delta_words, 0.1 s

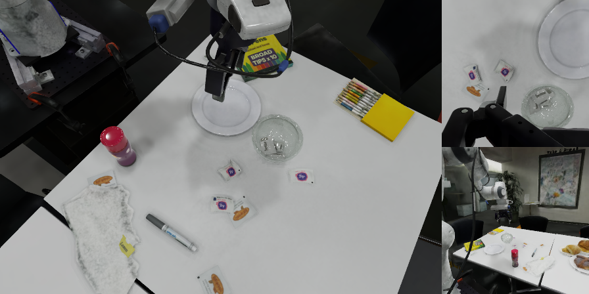R 16 420 350, -5 100 -3, 41 5 91, 89. Camera 653, 1 89 45, 100 -1 0

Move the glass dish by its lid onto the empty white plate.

R right 91 down 33 near 20 tipaway 2 ccw 2 tipright 3
